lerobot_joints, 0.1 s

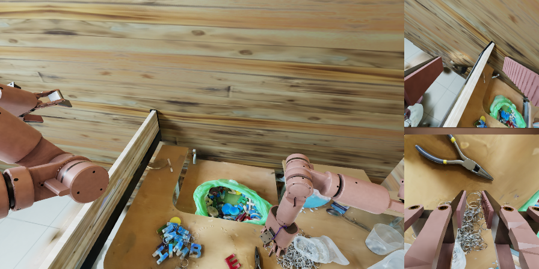R joints -46 69 34 -96 52 97 -41, 332 -230 44, -1 0 -100, 93 37 -1, 23. L joints -158 -116 79 -136 50 136 2, 527 407 462, 79 -1 -62, 28 -88 37, 81. Torso joints 135. Base. Camera 57 0 743, 79 -1 -61, -1 -100 0
{"right_j1.pos": -45.6, "right_j2.pos": 68.9, "right_j3.pos": 34.4, "right_j4.pos": -96.5, "right_j5.pos": 51.8, "right_j6.pos": 96.6, "right_j7.pos": -40.8, "right_grip.pos": 28, "left_j1.pos": -158.4, "left_j2.pos": -116.0, "left_j3.pos": 78.9, "left_j4.pos": -136.3, "left_j5.pos": 50.4, "left_j6.pos": 135.7, "left_j7.pos": 2.0, "left_grip.pos": 100, "t1.pos": 135.0, "forward.pos": 0.0, "left.pos": 0.0, "turn_left.pos": 0.0}

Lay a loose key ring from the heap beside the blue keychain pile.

{"right_j1.pos": -44.3, "right_j2.pos": 69.3, "right_j3.pos": 35.1, "right_j4.pos": -96.7, "right_j5.pos": 52.7, "right_j6.pos": 98.1, "right_j7.pos": -40.4, "right_grip.pos": 20, "left_j1.pos": -158.4, "left_j2.pos": -116.0, "left_j3.pos": 78.9, "left_j4.pos": -136.3, "left_j5.pos": 50.4, "left_j6.pos": 135.7, "left_j7.pos": 2.0, "left_grip.pos": 100, "t1.pos": 135.0, "forward.pos": 0.0, "left.pos": 0.0, "turn_left.pos": 0.0}
